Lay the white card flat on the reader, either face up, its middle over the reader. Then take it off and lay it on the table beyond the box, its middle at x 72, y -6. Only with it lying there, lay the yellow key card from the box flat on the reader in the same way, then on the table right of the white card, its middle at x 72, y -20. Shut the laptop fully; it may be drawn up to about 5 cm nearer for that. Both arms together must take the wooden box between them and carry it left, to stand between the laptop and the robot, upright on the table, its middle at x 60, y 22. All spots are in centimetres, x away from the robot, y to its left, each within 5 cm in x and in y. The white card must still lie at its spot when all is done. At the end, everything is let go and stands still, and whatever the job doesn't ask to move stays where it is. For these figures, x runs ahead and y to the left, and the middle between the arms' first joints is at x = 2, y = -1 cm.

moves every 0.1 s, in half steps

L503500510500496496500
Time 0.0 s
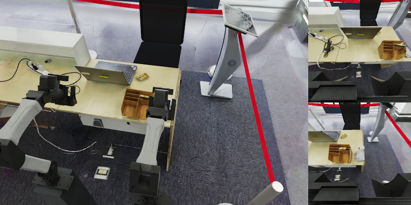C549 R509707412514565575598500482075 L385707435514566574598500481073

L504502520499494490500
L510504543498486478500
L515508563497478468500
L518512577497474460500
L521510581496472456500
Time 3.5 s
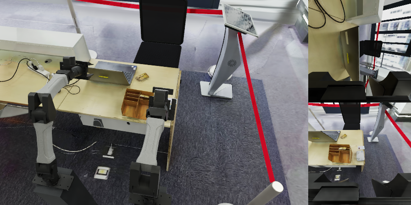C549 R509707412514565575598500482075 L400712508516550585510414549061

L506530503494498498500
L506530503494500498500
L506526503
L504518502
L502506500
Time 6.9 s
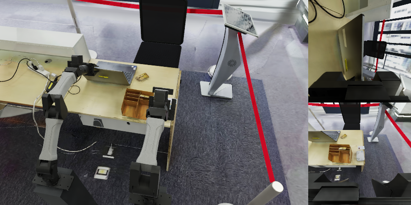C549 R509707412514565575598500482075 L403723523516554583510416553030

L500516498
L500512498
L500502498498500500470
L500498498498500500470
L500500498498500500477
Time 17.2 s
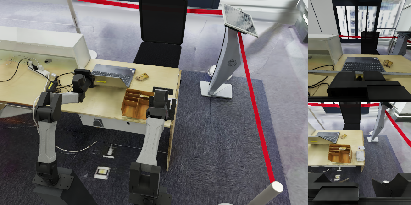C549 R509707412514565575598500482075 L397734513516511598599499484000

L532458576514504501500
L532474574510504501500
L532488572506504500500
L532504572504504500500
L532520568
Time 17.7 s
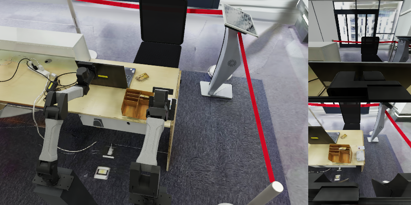C549 R509707412514565575598500482075 L400729529516502599599500484000

L529536564498504502500
L529550560494504502500
L528572550492504503500
L525594538488504503500
L522618520484504503500
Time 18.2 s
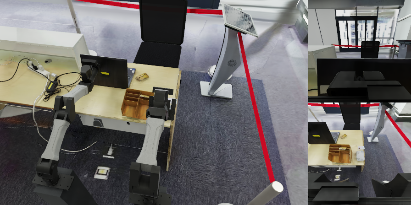C549 R509707412514565575598500482075 L402730542516492598599500484000

L519642509478504504500
L518664501474504506500
L518654495472504506500
L518664495470504506500
L517666493470504506500
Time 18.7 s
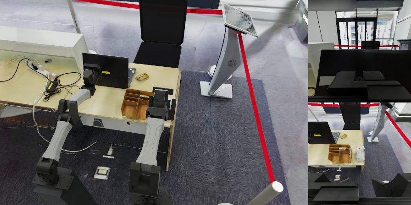C549 R509707412514565575598500482075 L403739544516489598599500484000

L517646493472504506500
L517664491468504507500
L515652489466504507500
L515642487464504507500
L515654483460504507500
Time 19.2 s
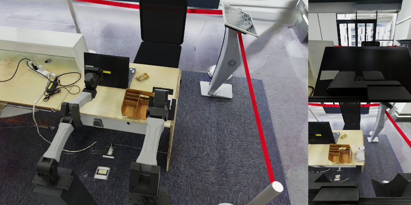C549 R509707412514565575598500482075 L403744545516486598599500484000

L517648483460504507500
L517646483460504507500
L515646483460504507500
L515644483460504507500
L515642483460504507500
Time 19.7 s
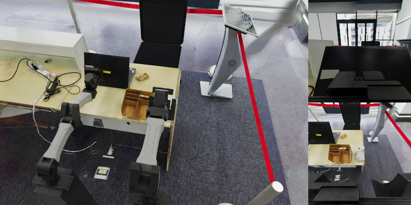C549 R509707412514565575598500482075 L403745545516487598599500484000

L517658483458504507500
L515654483460504507500
L513638483462504507500
L511628483462504507500
L509616483466502507500
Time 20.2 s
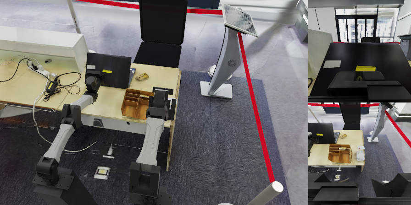C549 R509707412514565575598500482075 L403755544516492598599500483000

L509614483466502507500
L507610483468502507500
L509612483466504507500
L509616483466504507500
L509618483464504507500
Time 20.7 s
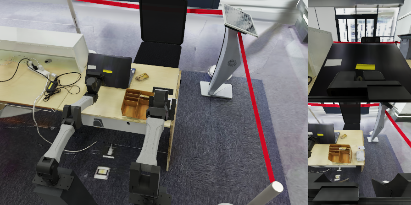C549 R509707412514565575598500482075 L403757544516492598599500483000

L507616483464502507500
L507606483464502507500
L507596483466502507500
L507592483466502507500
L509592483468504507500
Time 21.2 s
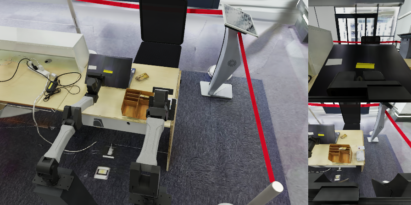C549 R509707412514565575598500482075 L403759544517493598599500483000

L509590483468504507500
L509590483468504507500
L507592483468502507500
L507590483468502507500
L507586485468502507500
L505576488472502506500
L505570488474502504500
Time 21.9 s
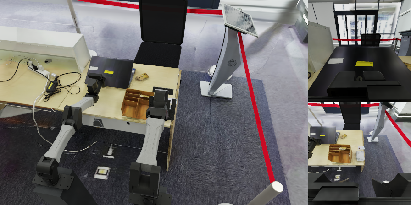C549 R509707412514565575598500482075 L404762543517498599599500483000

L505560490478502504500
L503552490482502503500
L503544492484502501500
L503538492486502501500
L503530494490502501500
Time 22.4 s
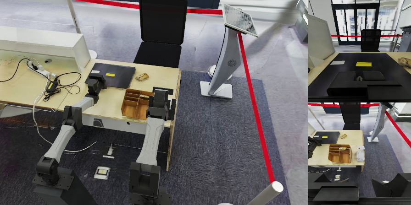C549 R509707412514565575598500482075 L404767542517504599599501483000

L502522496494502500500
L502518496
L502516496
L504518496
L504520496494502500500
L502520496494502500500
L502518496
L504516496
L502516496
L502518496
L504518496
L502504494
L501488492
L501458486
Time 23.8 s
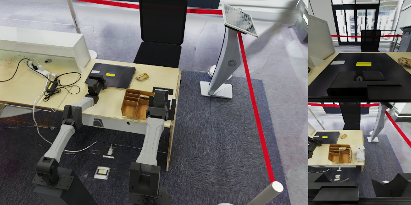C549 R509707412514565575598500482075 L404767542517505598599501483000

L501430484
L501412488500502500500
L502396476502502500514
L505376463506502498507
L507360459508500497505
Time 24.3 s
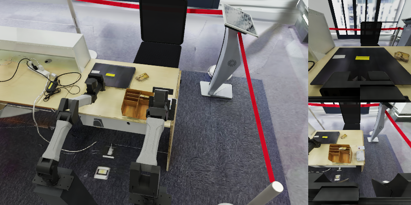C549 R509707412514565575598500482075 L403767534517518597598501482010

R496506504 L510352455512500497500
R496506504 L509350481522500494510
R498506504 L505338508532500493509
R498506504 L501318536543498490506
R498508502 L501318540545498490500
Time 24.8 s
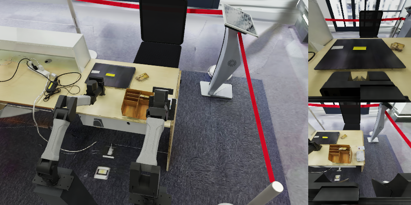C549 R509707413514565575598500482075 L405772523518533593598501481010

R498508502 L501318540545498490500
R498508502 L501318542545498490500
R498508502 L501320542545498490500
R498508500 L501326542543498490500
R498510500 L501346538541498491500
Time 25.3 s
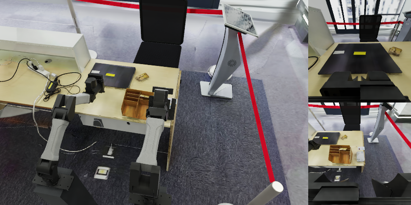C549 R508707413514564576598500482075 L405762525518528594598501481010

R496516502 L504370504530498494500
R495520506 L505402467516500497500
R495516508 L505442459506500498500
R491524519502502500492 L512464447498500498507
R488534527504504500492 L513482437494500500507
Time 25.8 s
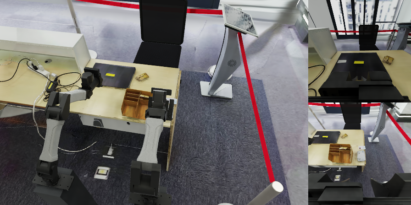C549 R507710414513565575599500483066 L406745519519522596598501480015

R485544533 L511496417486500501505
R490534529 L509496437488500501500
R491528533506506500494 L509488439488500501507
R489526537508506499495 L507488433486498503507
R483536539508506499500 L505498415480498504505
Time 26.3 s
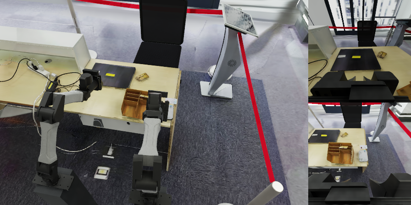C549 R503719420514564575598499482060 L407740504520530593598501479025

R491530533506504500500 L507504433484498503500
R491532533506506500495 L507504433484498503507
R491528537508506499495 L504508427482498503506
R485536541508504499500 L503510413478498504500
R488530531506504500500 L503508434482498503500
